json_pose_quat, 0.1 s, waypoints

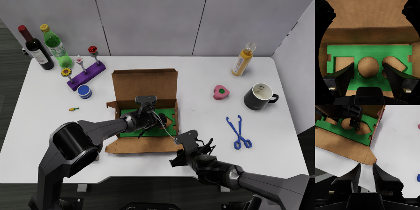R 207 -110 70, 46 18 -87, 39 -92 2, 31. L 340 29 16, 32 1 -95, 4 -100 0, 82. Camera -7 -13 853, 45 1 -89, 2 -100 0
{"right": {"position": [0.207, -0.110, 0.070], "rotation": [0.043, -0.947, -0.192, -0.253], "gripper": 0.031}, "left": {"position": [0.340, 0.029, 0.016], "rotation": [0.002, -0.987, -0.022, -0.161], "gripper": 0.082}}

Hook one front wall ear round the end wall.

{"right": {"position": [0.192, -0.107, 0.055], "rotation": [0.051, -0.949, -0.193, -0.245], "gripper": 0.032}, "left": {"position": [0.327, 0.045, -0.005], "rotation": [0.029, -0.990, -0.023, -0.135], "gripper": 0.076}}
